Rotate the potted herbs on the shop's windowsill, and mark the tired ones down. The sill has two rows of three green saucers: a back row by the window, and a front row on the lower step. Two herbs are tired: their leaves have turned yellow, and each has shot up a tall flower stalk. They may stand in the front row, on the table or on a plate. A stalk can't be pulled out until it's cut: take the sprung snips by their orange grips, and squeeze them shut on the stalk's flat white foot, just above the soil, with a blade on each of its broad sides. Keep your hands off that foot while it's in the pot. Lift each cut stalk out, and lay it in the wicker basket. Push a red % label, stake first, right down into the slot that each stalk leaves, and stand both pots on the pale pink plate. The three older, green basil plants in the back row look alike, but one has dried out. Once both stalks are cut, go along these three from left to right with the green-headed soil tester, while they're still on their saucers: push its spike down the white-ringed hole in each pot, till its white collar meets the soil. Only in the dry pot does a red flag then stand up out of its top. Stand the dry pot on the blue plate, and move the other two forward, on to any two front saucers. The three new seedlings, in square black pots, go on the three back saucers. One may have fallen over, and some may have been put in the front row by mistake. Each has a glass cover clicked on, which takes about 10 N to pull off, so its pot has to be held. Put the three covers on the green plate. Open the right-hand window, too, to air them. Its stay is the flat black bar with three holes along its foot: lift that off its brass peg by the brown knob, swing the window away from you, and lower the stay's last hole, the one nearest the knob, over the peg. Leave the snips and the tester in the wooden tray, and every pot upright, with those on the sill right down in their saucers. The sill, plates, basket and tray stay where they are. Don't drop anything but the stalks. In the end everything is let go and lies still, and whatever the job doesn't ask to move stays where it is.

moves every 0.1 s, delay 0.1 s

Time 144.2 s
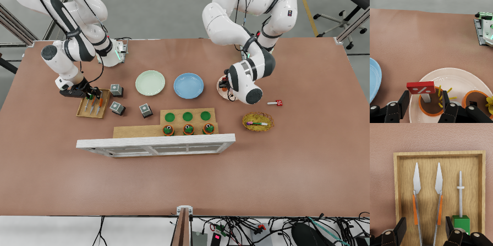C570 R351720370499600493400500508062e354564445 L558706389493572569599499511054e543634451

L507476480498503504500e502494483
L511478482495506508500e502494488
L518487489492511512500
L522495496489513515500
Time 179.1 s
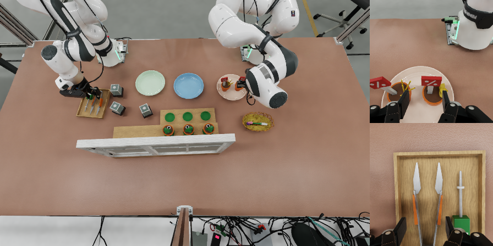C570 R351720370499600493400500508062e354564445 L580696383498570571600501501054e545628439

L501503500
L501503500
L501503500
L501502500
L501502499
L501502499
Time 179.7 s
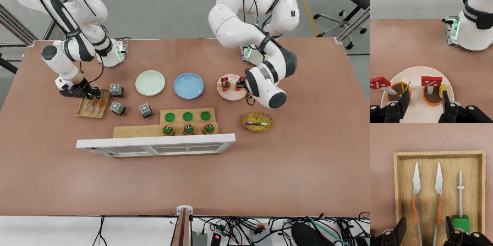C570 R351720370499600493400500508062e354564445 L580697383498570572600501502054e545628439

L501501499
hold
hold
L501499499498502500500e499500504
L503495497495507503500e499495510
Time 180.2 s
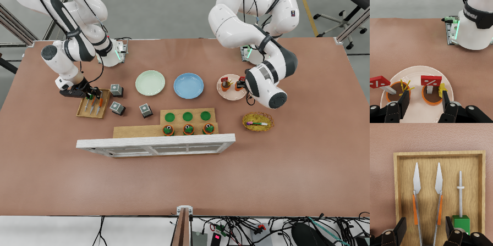C570 R351720370499600493400500508062e354564445 L580697383499570571600500502054e545628440

L507487495491514507500e500488518
L511477493487522512500e501479528
L514469493483529517500e504469537
L517464494482533520500e508459544
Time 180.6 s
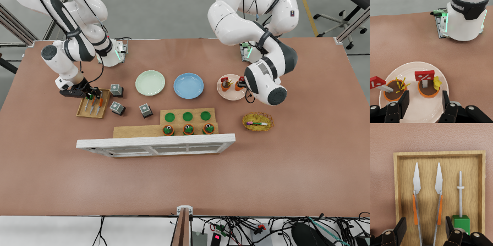C570 R351720370499600493400500508062e354564445 L583694379506576564599504486054e545626443

L519462496482537522500e512452548
L520464498484539523500e517449548
L521468499486539522500e520450545
L521474500489537519500e522453540
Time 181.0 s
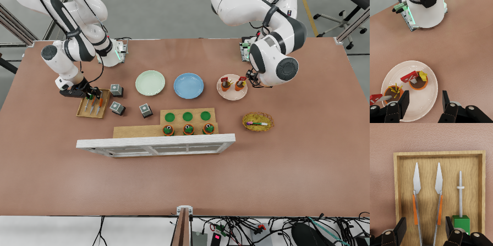C570 R351720370499600493400500508062e354564445 L590683375514588545584513448054e547617455

L519480501491533516500e523458534
L515486502494528513500e521465527
L510492503497520510500e516474519
L505497504499512507500e511482511
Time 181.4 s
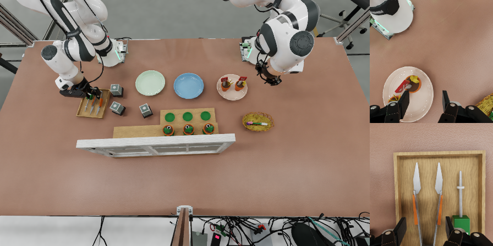C570 R351720370499600493400500508062e354564445 L596676374515594531561516423054e551608465

L502499504500506505500
L501500503500504504500
L501499503500503503500
L501499503500503503500
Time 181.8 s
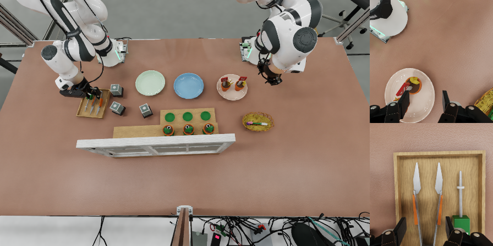C570 R351720370499600493400500508062e354564445 L596676374514595530556517419054e553605466

L500499503500502503500
L500499503500502503500
L500499502
hold
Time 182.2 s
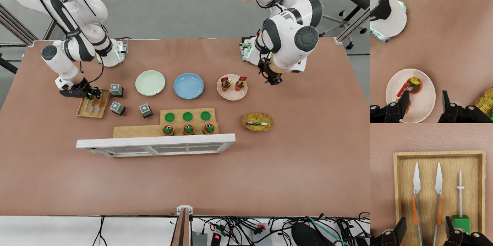C570 R351720370499600493400500508062e354564445 L597676374512595529554518418054e554604467

hold
hold
R500500499e500500499
Re500500499
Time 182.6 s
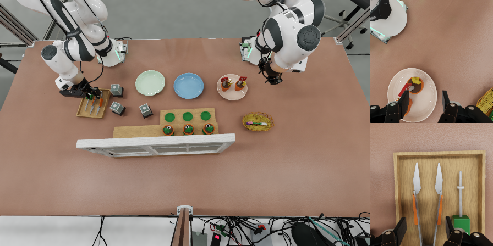C570 R351720370499600493400500508062e354564445 L596676375511595529553519418054e555603467

R499499497499499499500e500500499
R499499496499499498500e500500499
R498498494498499497500e500500499
R497497492497499496500e500500499
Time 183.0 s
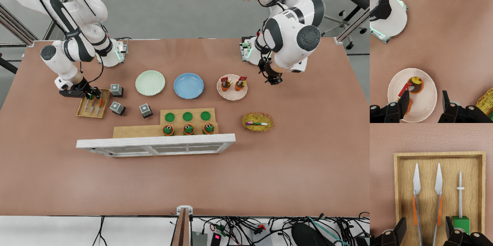C570 R351719370501600493400501508062e354564445 L597676375511595529553519418054e555603467

R497497491496499496500e500500499
R495496490495499496500e500500499
R494496489495500497500e500500499
R492495489494500497500e500500499
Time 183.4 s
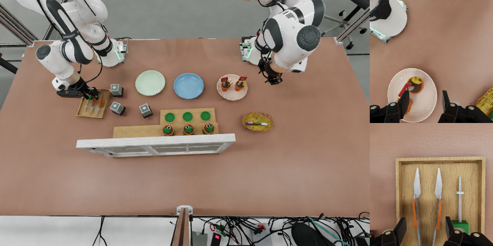C570 R350718368505599490400506507062e354564445 L597676375511595529553519418054e555603467

R490495489493500497500e500500500
R488495490492500497500e500500500
R487495491492500498500e500500500
R485495492492500499500e500500500
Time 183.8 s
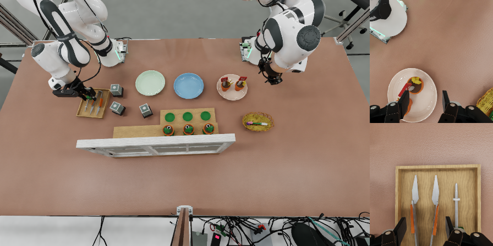C570 R347717365510598484401511506062e354564445 L596676375511595529553519418054e555603467

R483495494492500500500e500500500
R482495496492500501500e500500500
R481496498492501502500e500500500
R480496501492501503500e501500500
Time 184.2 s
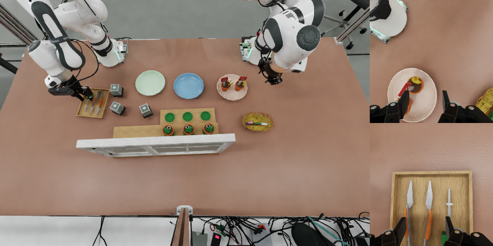C570 R343716364512597477401513505062e354564445 L596675375511595529553519418054e555603467

R480497504493502503500e501500500
R481498506493502504500e501500501
R480498509494502505500e500500501
R481499511495502506500e500500501
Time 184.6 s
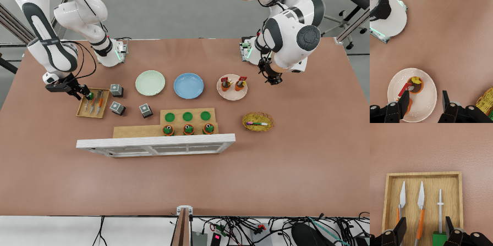C570 R339716366510595470401513505062e354564445 L596675375511595529553519418054e555603467

R483500514496502506500e500500501
R485500516497502507500e500500501
R486501518499502507500e500500501
R488501520500502507500e500500501
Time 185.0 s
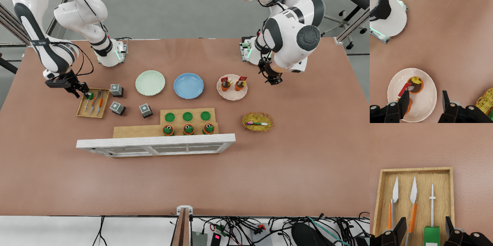C570 R335717370507594466401509506062e354564445 L596675375511595529553519418054e555603467

R490501521500503506500e500500502
R493502522501502506500e500500502
R495501521501502506500e500500502
R496501520502502506500e500500502
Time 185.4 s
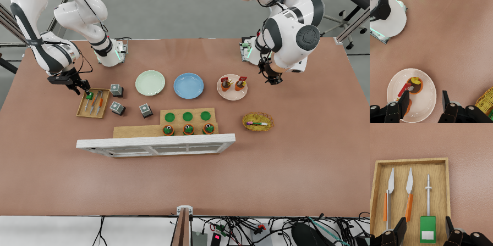C570 R335718375503594465400506507062e355564445 L597675375512595529553518417054e554603467

R497500519503502505500e500500502
R498500519503502505500e500500502
R499500518504502504500e500500502
R500500518504501504500e500500502
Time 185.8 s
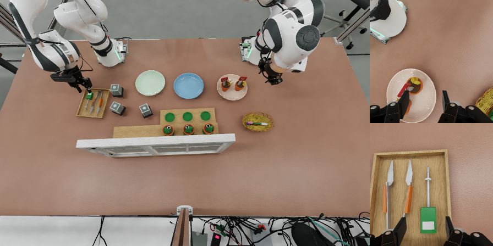C570 R336719380501594465400504509062e355564445 L597676375512595529554518418054e554603467

R499500516504501504500e500500502
R500500515503501503500e500500502
R497499513503501503500e500500502
R495498510503501503500e500500502
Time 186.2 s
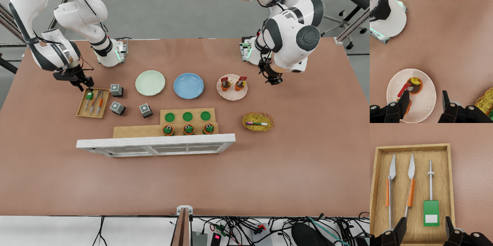C570 R338719382500594466400503509062e355564445 L597676375512595529554518418054e554603467

R494498509503501503500
R494498509503501503500
R494498509502501503500
R494498509502501503500
R495498506
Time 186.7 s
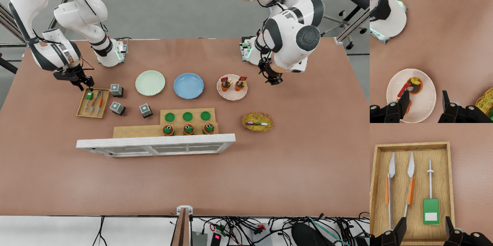C570 R338719383499595468400502509062e355564445 L597676375512595529554518418054e554603467

R494498503
R495498501
R497498500
R499499499
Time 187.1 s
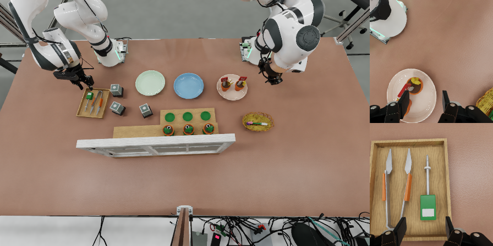C570 R336719385497595469400500509062e355564445 L597676375512595529554519418054e554603467

hold
hold
hold
hold
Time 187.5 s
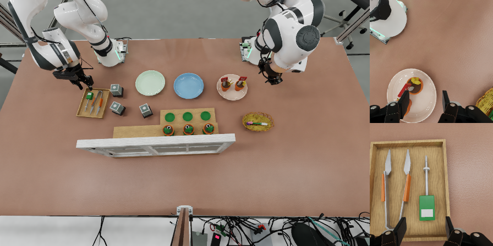C570 R336719384497595468400500510062e355564446 L597675375512595529554519418054e554603467

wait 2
R500503499500500500492
R500506498500500500492
R499509497500500500493
R498511497
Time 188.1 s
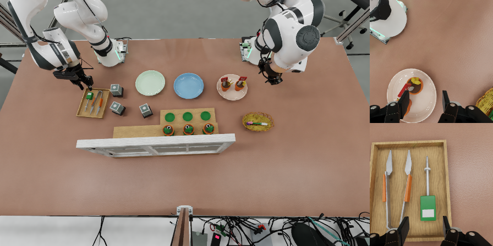C570 R337719384497595468400500510054e355564446 L597675375512595529554519418054e554603467

R497514497501500500492
R497517497502500500491
R497520498503500500492
R497521498504500500500
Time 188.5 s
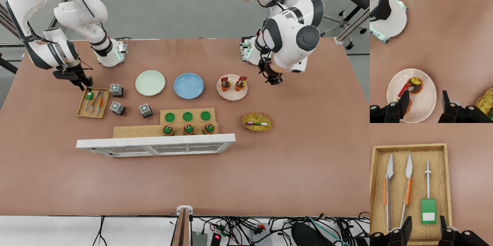C570 R337719383497594466400500510046e356564445 L597675375512595529554519418054e554603467

R497521499504500500500
R497519500504500500500
R498517501503500500500
R498514502
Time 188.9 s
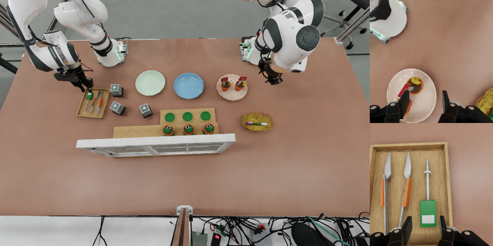C570 R336721382497594466400501509045e356565441 L597675375512595529554519418054e554603467

R498515501
R497517500
R497519499
R496521499503500501500
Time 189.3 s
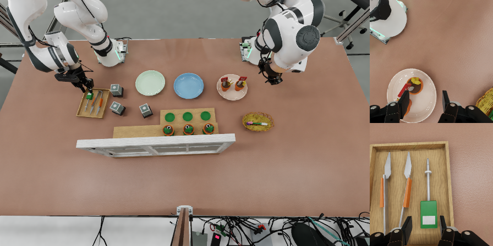C570 R337722382498594466400501509045e357565439 L597675375512595529554519418054e554603467

R496522499504500501500
R495522500504500501500
R495522500503500500500
R496523500503500500500
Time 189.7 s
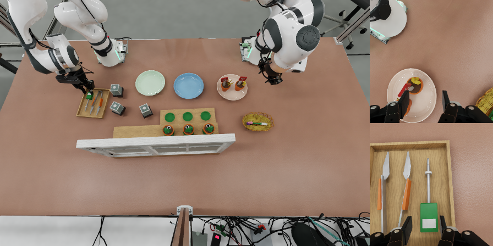C570 R337725381497594466400501509045e357566435 L597675375512595529554519418054e554603467

R495522501503500500500
R495519502503500501500
R495516502503501501500
R495514503
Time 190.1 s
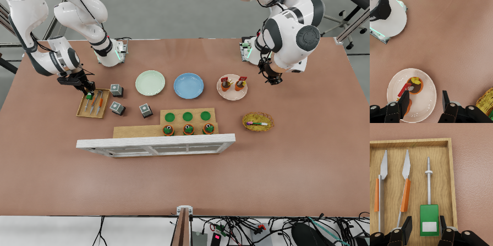C570 R337727380498594466400501509045e358567432 L597676375512595529554519418054e554603467

R495512503
R495512503
R495512503
R495511503
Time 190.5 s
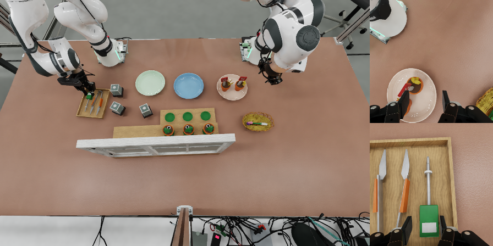C570 R337728380497594467400501510045e358567430 L597676375512595529554519418054e554603467

R496509503
R498506502
R500502501
hold
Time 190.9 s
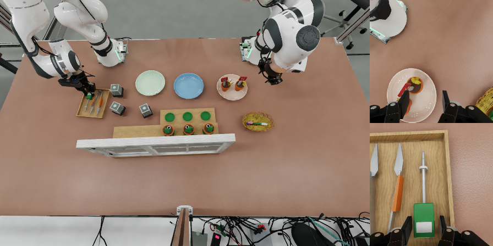C570 R335731381497595469401500510045e358569426 L597676375512595529554519418054e554603467

R502497499
R503497499
R503497499
R503497500
R502497500
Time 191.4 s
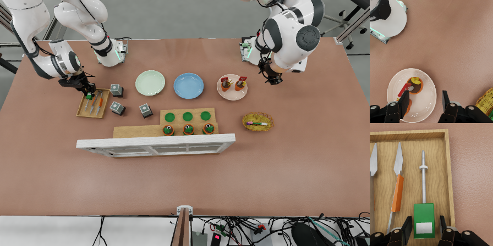C570 R335731381497595469400500510045e358569426 L597676375512595529554519418054e554603467

R501497500
R501497500
R501497500
R501497500
R501497500
R501497501
